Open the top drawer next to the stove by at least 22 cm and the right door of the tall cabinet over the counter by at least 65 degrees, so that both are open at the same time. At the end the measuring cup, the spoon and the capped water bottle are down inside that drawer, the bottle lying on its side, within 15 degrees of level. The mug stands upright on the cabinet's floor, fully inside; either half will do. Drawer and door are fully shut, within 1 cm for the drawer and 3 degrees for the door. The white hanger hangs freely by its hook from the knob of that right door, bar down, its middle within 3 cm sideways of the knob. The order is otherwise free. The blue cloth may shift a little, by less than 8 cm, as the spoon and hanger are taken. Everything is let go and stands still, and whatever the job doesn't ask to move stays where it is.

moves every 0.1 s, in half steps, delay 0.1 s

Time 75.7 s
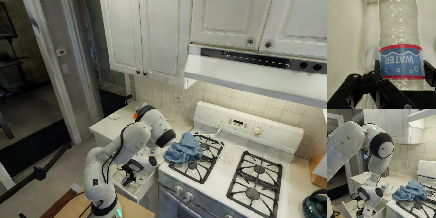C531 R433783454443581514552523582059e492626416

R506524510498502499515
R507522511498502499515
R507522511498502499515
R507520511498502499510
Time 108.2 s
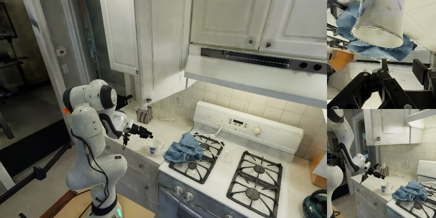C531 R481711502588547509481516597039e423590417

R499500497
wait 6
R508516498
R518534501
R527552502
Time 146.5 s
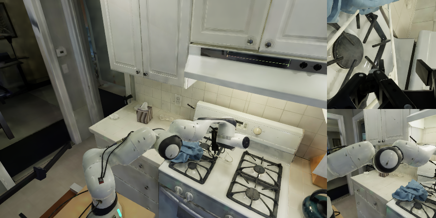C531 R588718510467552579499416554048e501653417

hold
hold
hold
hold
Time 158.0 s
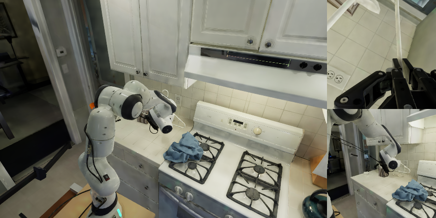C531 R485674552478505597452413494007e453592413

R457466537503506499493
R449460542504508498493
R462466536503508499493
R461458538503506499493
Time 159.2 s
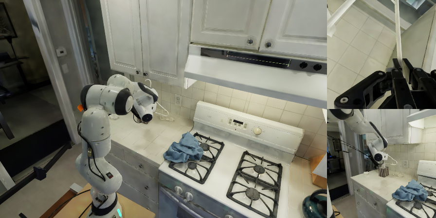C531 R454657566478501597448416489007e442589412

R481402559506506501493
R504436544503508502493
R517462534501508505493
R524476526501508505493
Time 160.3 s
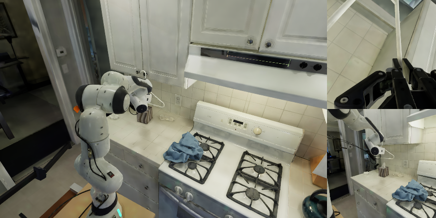C531 R447644572478499598446417487007e439588411

R517490519500504504493
R508498514
R504500509
R500502507
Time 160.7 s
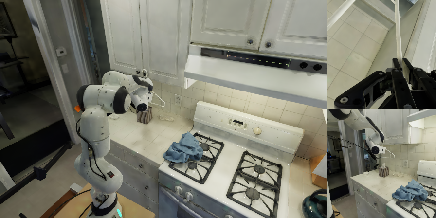C531 R450643574480499598446417488007e440589412

R501500505
R500500504
R508500521
R515500537502498501493
R522502553
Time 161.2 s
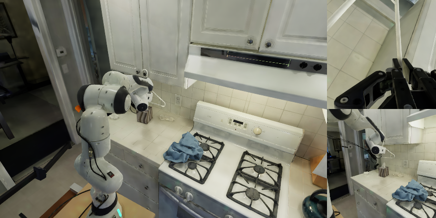C531 R450642575481499598446417488007e440589413

R526506562502496497493
R520518561503496495493
R515526558505496491493
R505538547506496490493
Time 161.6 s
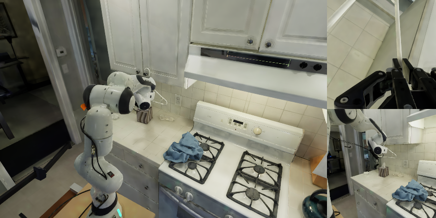C531 R454642581481497598446417487007e444592418

R497540536509496489493
R496530526508496491493
R498526520509496493493
R497518517509498496493
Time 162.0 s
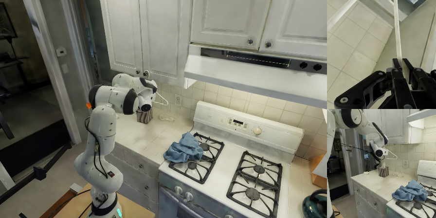C531 R454648585480496598443419485007e446596423

R498514515509498496493
R497514512509498496493
R497514512509498496493
R498514511509500496493
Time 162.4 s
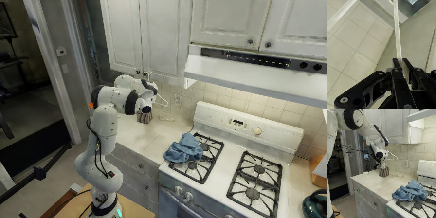C531 R454651587479494598442421483007e448597425

R498512511509500496493
R499506509508500498493
R499502506505498499493
R500502504
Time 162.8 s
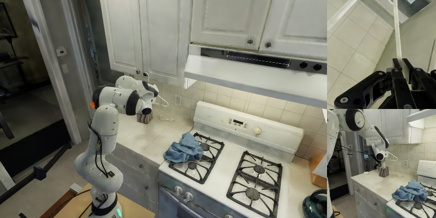C531 R454653587479492598441422481007e448598426

R498502503
R498502503
R498502503
R498502503
R498502503
R498502503
R499502502
hold
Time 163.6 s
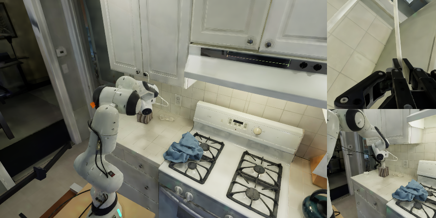C531 R454653588479491597441422480007e449599427

hold
hold
hold
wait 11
R497504501500500500523
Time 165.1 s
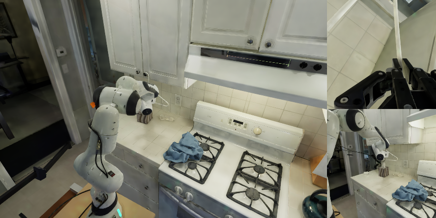C531 R454653588479491597441422480007e449599427

R497504501500500500523
R497504501500500500523
R500498500500500500514
R503488499503500499507
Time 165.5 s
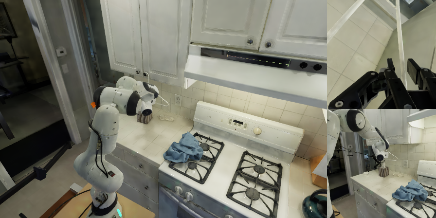C531 R453655588479491597441422480027e449599428

R503486499
R503486499
R503486499
R503486499
R503486499
R503488499
R501490498
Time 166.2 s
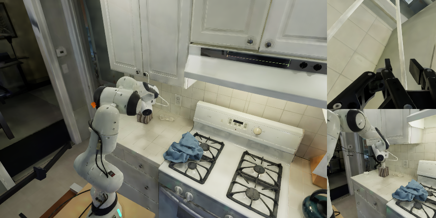C531 R453654588478491597441422479030e449599428

R498494476
R497498454
R493500429
R491502409
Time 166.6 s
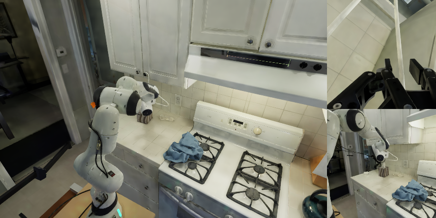C531 R453654587478490597441422478030e448599427

R483500392
R475498385
R477496398
R477494405499506502500
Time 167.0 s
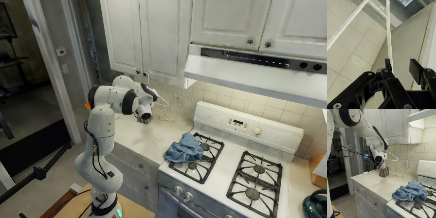C531 R450655576476490597441423477030e446594420

R481492414499506502500
R485494424499506502500
R489494433499506502500
R491494441501506503500
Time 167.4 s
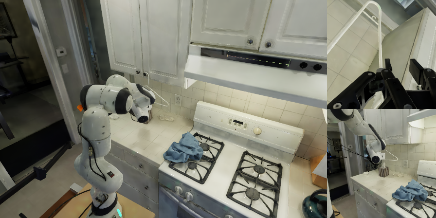C531 R446655567476491597440423478030e441589413

R496494456501506503500
R497494461501506503500
R500494465501506503500
R500494465501506503500
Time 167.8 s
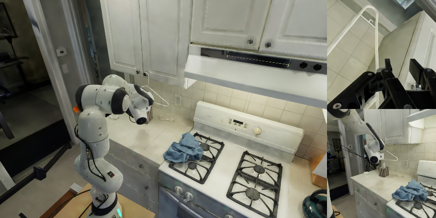C531 R444655563476492597440423478030e439588409

R498494464501506503500
R498494464501506503500
R500492468502506504500
R502492473502506504500
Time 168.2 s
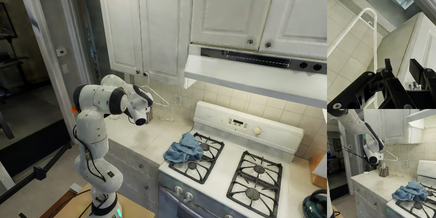C531 R443655560476492597440423478030e438587408

R503492479501508503500
R506494482501508503500
R505494484502506501500
R504496486502506501500
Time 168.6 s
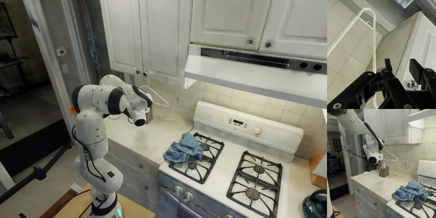C531 R443655559476491597441422478030e437586407

R504496486502506501500
R504496486502506501500
R505494487501506503500
R505494487501506503500
R505494487501506503500
R505494487501506503500
R505494487501506503500
R505494487501506503500
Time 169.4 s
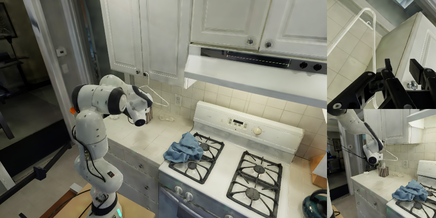C531 R443655559476491597441423478030e437586406

R503496488
R502496489
R500498493
hold
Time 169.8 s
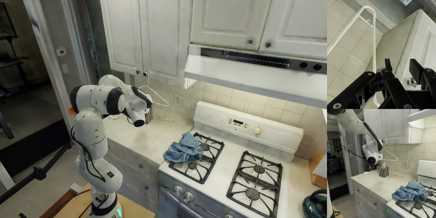C531 R444654557478490597441422479030e436586405

hold
hold
hold
hold
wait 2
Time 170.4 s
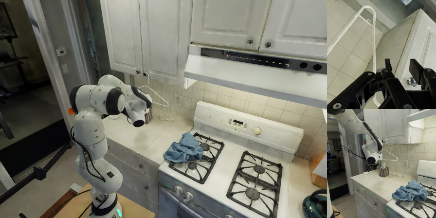C531 R444654557479490597441422479030e436586405

hold
hold
hold
hold
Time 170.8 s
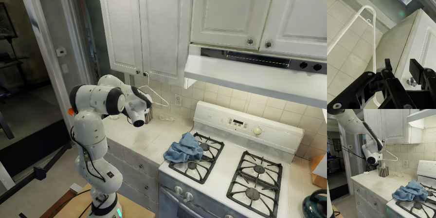C531 R444654557479490597441422479030e436586405

hold
hold
hold
hold
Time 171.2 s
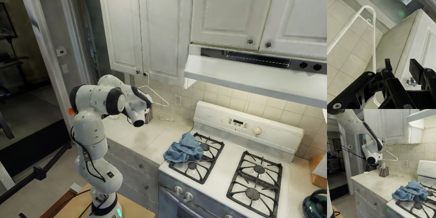C531 R444654557479490597441422479030e436586405

done
